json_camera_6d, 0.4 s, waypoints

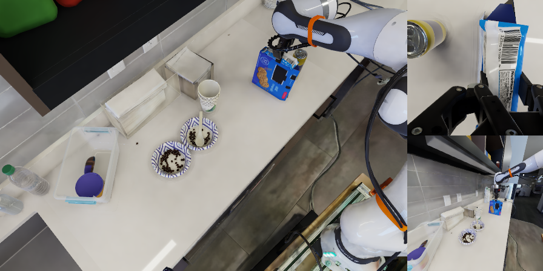R 294 -298 1079, 4 48 88, -62 70 -35, 37. Camera 1043, -1 -45 -89
{"arm": {"position": [0.294, -0.298, 1.079], "rotation": [0.782, 0.529, -0.329, -0.622, 0.699, -0.354], "gripper": 0.037}}

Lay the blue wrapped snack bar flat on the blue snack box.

{"arm": {"position": [0.294, -0.298, 1.079], "rotation": [0.781, 0.530, -0.329, -0.623, 0.698, -0.353], "gripper": 0.074}}
